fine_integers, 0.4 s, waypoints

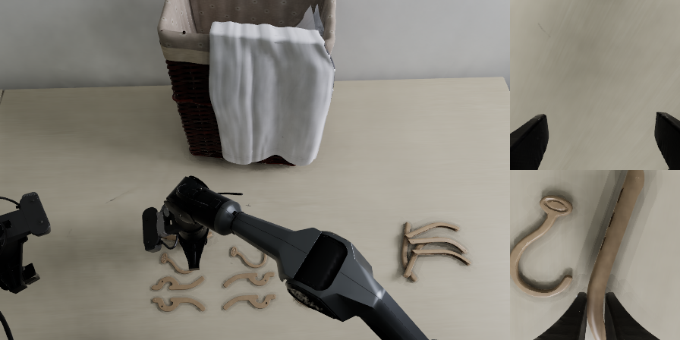R 276 127 31, 3 7 -100, 99 10 4, 13. L 205 427 124, 2 2 -100, -84 -54 -2, 79. Camera -2 3 855, 48 -1 -88, 0 -100 1
27579,12689,3070,-20886,-23082,-1184,1255,20465,42691,12365,-27376,14963,-117,7941

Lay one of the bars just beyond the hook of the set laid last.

27642,13033,1719,-20807,-23128,-1436,0,20456,42690,12378,-27375,14941,-127,8018
